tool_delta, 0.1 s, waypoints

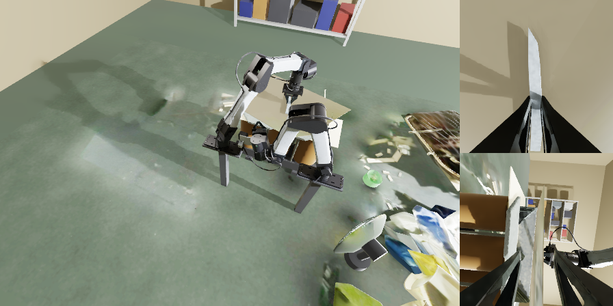R 140 785 737, 2 5 100, -8 -100 5, 51. L 326 776 926, 0 100 6, 97 1 -26, 18. Camera 877, 0 81 59, 100 0 0

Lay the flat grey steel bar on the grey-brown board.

R504505502499497504501 L496500501500503500482
